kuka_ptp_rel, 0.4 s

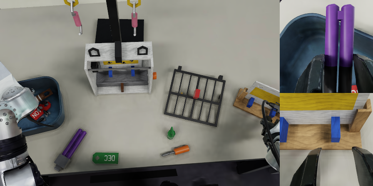R joints 13 -66 -6 -10 92 22 -38, 253 -372 57, 64 -38 -67, -51 -86 -1, 29. L joints -45 38 12 11 -79 68 79, 351 330 115, 48 54 -69, 63 -76 -16, 26. Camera 64 3 709, 41 -2 -91, -6 -100 0

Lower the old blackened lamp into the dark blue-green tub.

R: PTP_REL {A1 -0.34, A2 0.25, A3 0.09, A4 -0.12, A5 -0.06, A6 0.23, A7 -0.34}
R: GRIP(27.7)
L: PTP_REL {A1 -8.04, A2 1.47, A3 7.06, A4 17.45, A5 -5.50, A6 -0.26, A7 5.93}
L: GRIP(11.6)
